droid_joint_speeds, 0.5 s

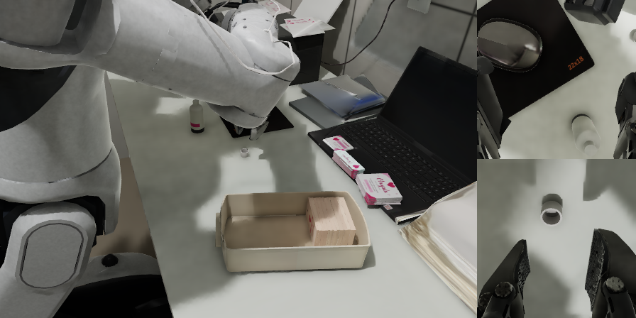R joints -22 -94 5 -66 -28 35 85, 368 83 66, 1 0 -100, 59 -81 1, 44. L joints 85 -47 -84 -126 42 -5 -71, 391 228 183, 49 -33 -81, -56 -83 0, 84. Camera 58 -647 551, 30 76 -58, 93 -36 0

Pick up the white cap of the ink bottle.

[0.04, 0.00, -0.07, 0.00, 0.09, 0.02, -0.05, 0.64, 0.00, 0.00, 0.00, 0.00, 0.00, 0.00, 0.00, 0.30]
